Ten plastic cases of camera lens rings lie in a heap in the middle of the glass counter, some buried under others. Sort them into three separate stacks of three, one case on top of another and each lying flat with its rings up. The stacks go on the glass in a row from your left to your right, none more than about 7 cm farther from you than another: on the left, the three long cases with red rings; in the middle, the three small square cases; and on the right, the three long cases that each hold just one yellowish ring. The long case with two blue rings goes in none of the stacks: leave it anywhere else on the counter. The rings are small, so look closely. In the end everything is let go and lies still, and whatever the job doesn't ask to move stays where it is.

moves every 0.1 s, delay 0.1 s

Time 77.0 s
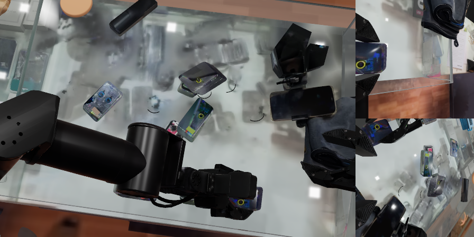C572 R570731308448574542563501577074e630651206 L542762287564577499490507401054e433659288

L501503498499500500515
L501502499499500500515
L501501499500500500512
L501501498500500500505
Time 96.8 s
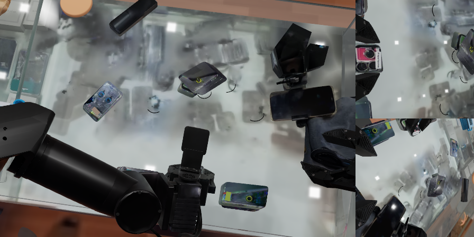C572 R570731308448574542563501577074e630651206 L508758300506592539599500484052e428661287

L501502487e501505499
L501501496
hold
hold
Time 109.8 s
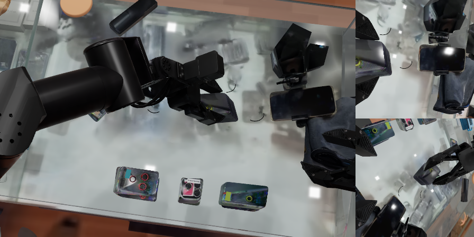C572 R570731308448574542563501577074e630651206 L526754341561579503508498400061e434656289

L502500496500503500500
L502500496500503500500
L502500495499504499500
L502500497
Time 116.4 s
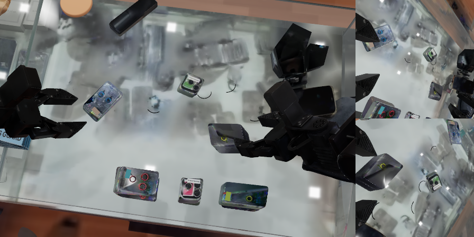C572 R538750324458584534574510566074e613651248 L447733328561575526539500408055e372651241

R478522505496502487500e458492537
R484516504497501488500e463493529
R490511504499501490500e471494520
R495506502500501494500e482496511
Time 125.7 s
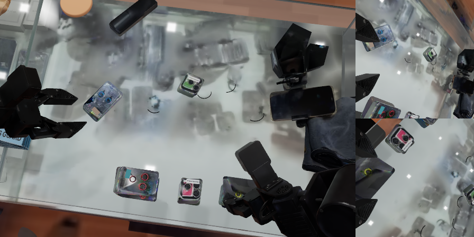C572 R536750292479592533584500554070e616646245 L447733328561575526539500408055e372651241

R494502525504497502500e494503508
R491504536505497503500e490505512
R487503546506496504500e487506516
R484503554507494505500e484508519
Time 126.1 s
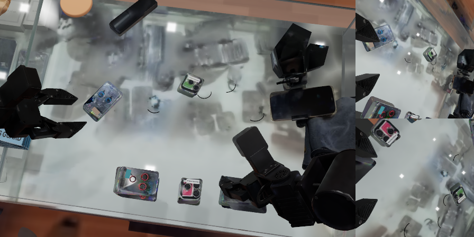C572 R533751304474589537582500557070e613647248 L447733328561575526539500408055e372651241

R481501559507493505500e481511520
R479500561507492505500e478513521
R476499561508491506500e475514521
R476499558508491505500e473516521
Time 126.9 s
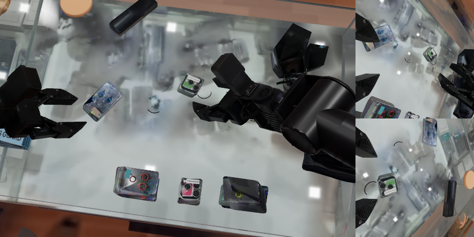C572 R514750349451576542563497578070e593658264 L447733328561575526539500408055e372651241

R483506526501490502500e469520511
R486509519500492501500e470519509
R489511513499493500500e472518507
R491512507498493500500e474516505
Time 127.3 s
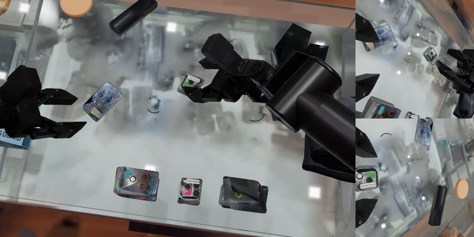C572 R508752359444575536551497586070e581665268 L447733328561575526539500408055e372651241

R494511504497495500500e477514503
R496511501497496499500e481511502
R497509499498497500500e486508501
R498506499e493505500
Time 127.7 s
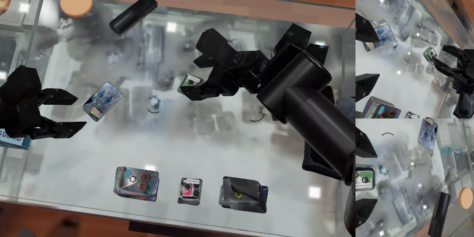C572 R506756360442576529544500590070e573670270 L447733328561575526539500408055e372651241

R500504499e497503500
R499502499
hold
hold
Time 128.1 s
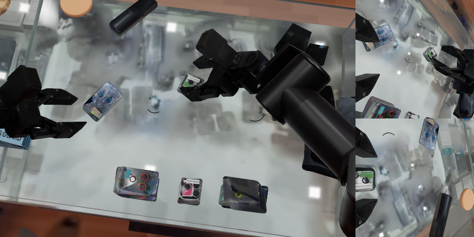C572 R506757360442576528543500590070e571671270 L447733328561575526539500408055e372651241

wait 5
R500505499
R499511499
R500517499
R500521499
R501518499
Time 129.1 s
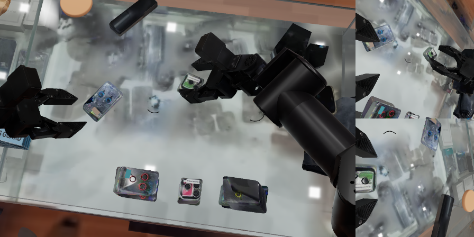C572 R505761360441576528543500590070e569673269 L447733328561575526539500408055e372651241

R501513498
R501506499499500500494
R501503499499500500494
R500501500500500500488
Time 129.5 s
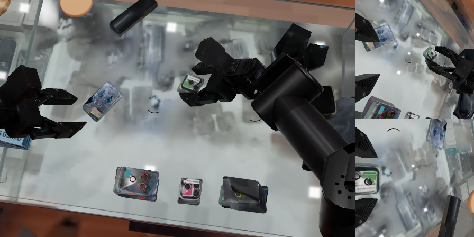C572 R505765360441576527543501590067e565676269 L447733328561575526539500408055e372651241

R500501500500500500488
R501501500500500500488
R501500500500500500488
R501500500500500499488
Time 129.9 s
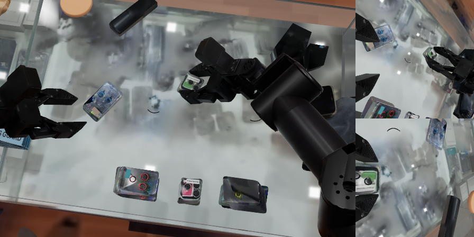C572 R505765360441576527543501590054e565676269 L447733328561575526539500408055e372651241

R501501500500500499488
R502501500500500500494
R502501500500500500494
R501492500500500500494
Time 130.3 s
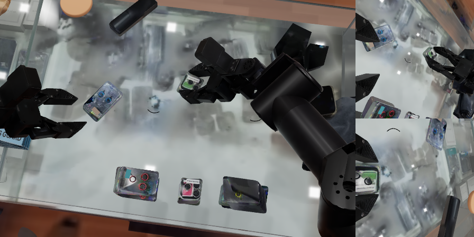C572 R505765360441576527543501590054e565676269 L447733328561575526539500408055e372651241

R501482500500500499504
R502476502
R502474503
R502485502
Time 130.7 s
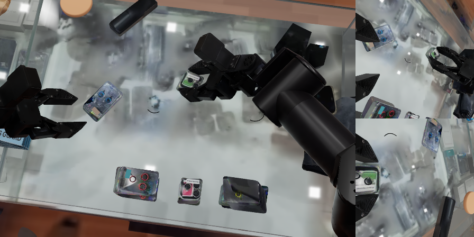C572 R505759359441577527542501591054e569672270 L447733328561575526539500408055e372651241

R502494503
hold
hold
hold
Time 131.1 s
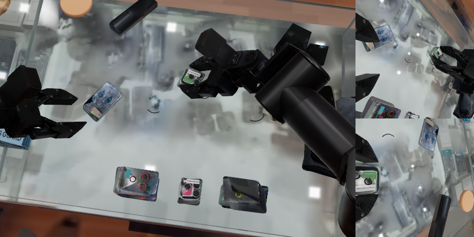C572 R505756360442576527543500590054e572670270 L447733328561575526539500408055e372651241

hold
R500498492500499500500
R500496484
R502494474500497500500
R501493467500495500500
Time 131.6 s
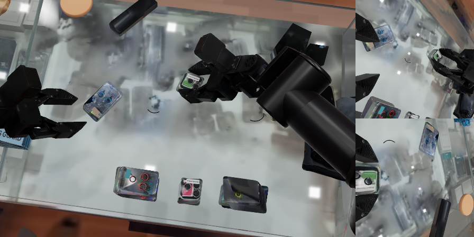C572 R505755355441576526541500591054e577669269 L447733328561575526539500408055e372651241

R501493466499495500500
R501494465499495500500
R501496465500496499500
R501497463500496499500
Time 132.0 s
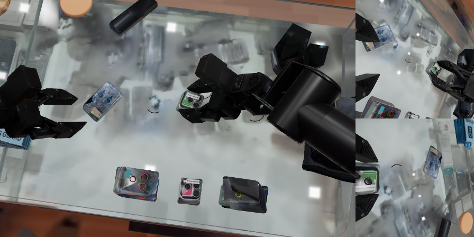C572 R505753342439577522535501594054e588666265 L447733328561575526539500408055e372651241

R500498475500497500500
R502499476500497500500
R502500469500496500500
R502501463500495499500
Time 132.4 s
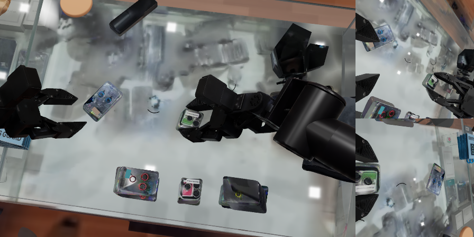C572 R504752329438577518530501595054e595664261 L447733328561575526539500408055e372651241

R501501476500497499500
R501501476500497500500
R502501469500496500500
R501503463499495500500
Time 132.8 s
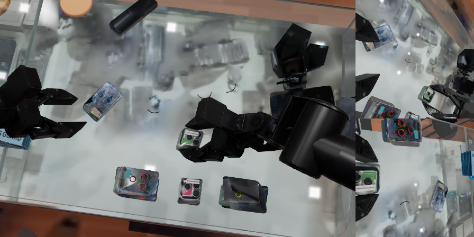C572 R504753318438577515525501597054e601663258 L447733328561575526539500408055e372651241

R501501476500497500500
R501503476500497499500
R501505469500496499500
R501506463500496499500
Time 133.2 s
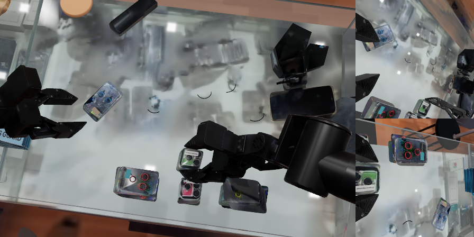C572 R504753306437577511519501598054e605662254 L447733328561575526539500408055e372651241

R502505477
R501507478499497500500
R501510477500497500500
R501508481
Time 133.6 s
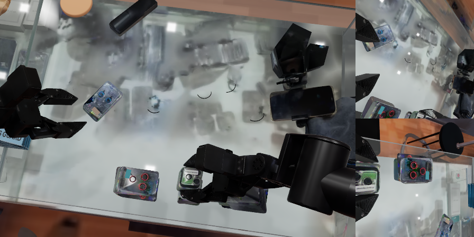C572 R504756295438578508515501599054e608663252 L447733328561575526539500408055e372651241

R500506491
R500505498
R501504498500500500515
R501502499500499500515
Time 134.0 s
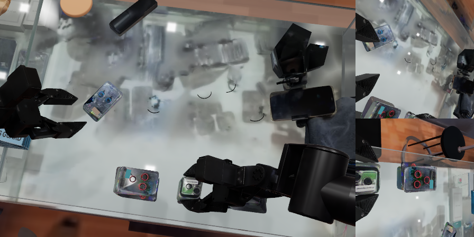C572 R504758292437578508514502599055e609664250 L447733328561575526539500408055e372651241

R500500500500500500512
R500500500500500500505
hold
hold
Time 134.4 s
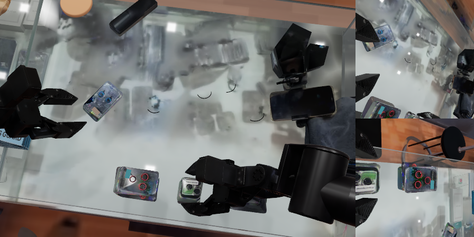C572 R505758292437578507513502599068e609664250 L447733328561575526539500408055e372651241

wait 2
R500490500
R500480500
R501475502500500500515
R501476502500500500515
R501486502501501500512
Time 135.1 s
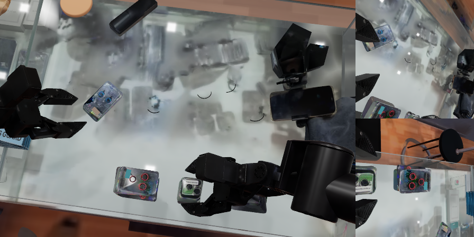C572 R504751291437578506513502599075e610661250 L447733328561575526539500408055e372651241

R500495502501501500505
hold
hold
hold
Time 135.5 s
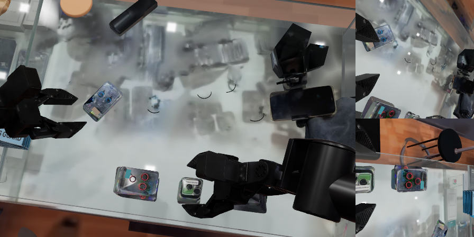C572 R504749291437578507513502599083e612658249 L447733328561575526539500408055e372651241

R516493505500503499500e508491492
R545475512501509499500e525473474
R562460517502514501500e535462456
R549462514503513502500e528471459
R522480507502506501500e512487479
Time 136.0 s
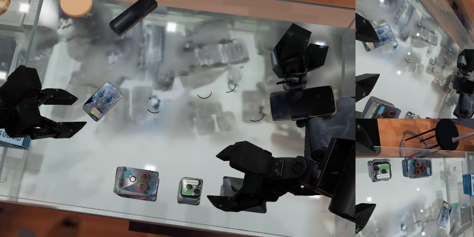C572 R521739296438577516526501596083e619650240 L447733328561575526539500408055e372651241

R505494501
hold
hold
hold
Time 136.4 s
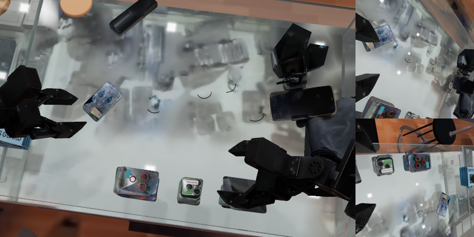C572 R524735297438576519529500596083e622647235 L447733328561575526539500408055e372651241

hold
hold
hold
hold
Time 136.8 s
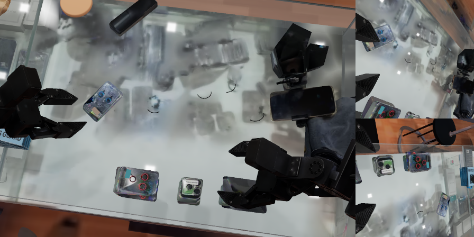C572 R524736296438577519529500596083e622647235 L447733328561575526539500408055e372651241

hold
hold
hold
hold
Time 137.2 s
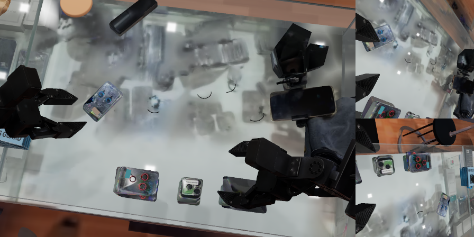C572 R524736296438577519529500596083e622647235 L447733328561575526539500408055e372651241

hold
hold
hold
hold
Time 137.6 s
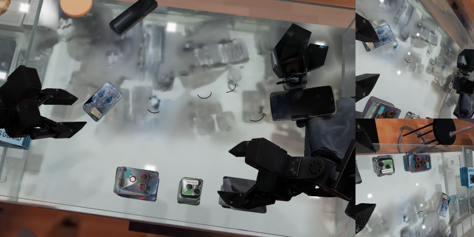C572 R524736296438577519529500596083e622647235 L447733328561575526539500408055e372651241

done
